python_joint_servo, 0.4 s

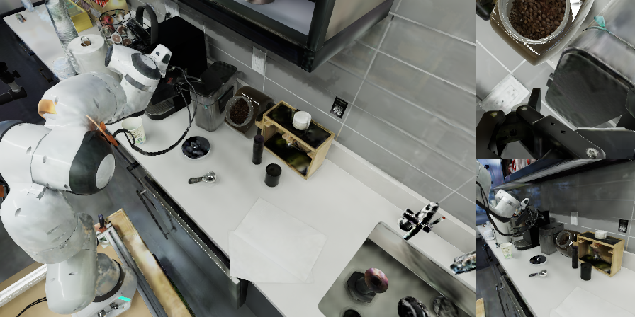R joints -21 10 60 -112 -71 136 38, 624 337 262, 75 -11 -65, -41 69 -59, 88. Camera 201 -421 956, 37 45 -81, 77 -64 0
arm.servo_j([-0.368, 0.175, 1.043, -1.951, -1.236, 2.381, 0.665])
arm.gripper.move(0.088)

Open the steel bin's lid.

arm.servo_j([-0.231, 0.217, 1.025, -1.937, -1.430, 2.253, 0.815])
